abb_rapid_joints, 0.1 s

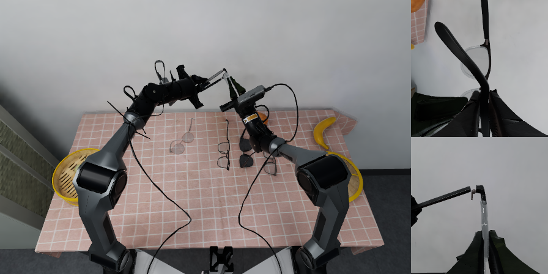R joints 25 109 -65 -2 -61 -21, 497 -68 337, 85 41 34, 28 -89 35, 4. L joints -18 107 -100 -57 33 -85, 492 20 336, 63 -69 -36, 75 42 51, 8. Camera -121 19 923, 56 0 -83, -1 -100 -1
T_ROB_R: MoveAbsJ [24.7,108.9,-64.6,-1.6,-61.3,-21.0], vmax, fine, tool0;
T_ROB_R: g_MoveTo 4.0;
T_ROB_L: MoveAbsJ [-17.6,106.8,-100.0,-56.9,32.7,-85.0], vmax, fine, tool0;
T_ROB_L: g_MoveTo 8.4;

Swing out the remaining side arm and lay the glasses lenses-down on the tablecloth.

T_ROB_R: MoveAbsJ [23.3,107.6,-63.9,2.0,-61.0,-28.1], vmax, fine, tool0;
T_ROB_R: g_MoveTo 0.0;
T_ROB_L: MoveAbsJ [-20.2,107.6,-109.3,-40.5,38.0,-100.9], vmax, fine, tool0;
T_ROB_L: g_MoveTo 6.2;
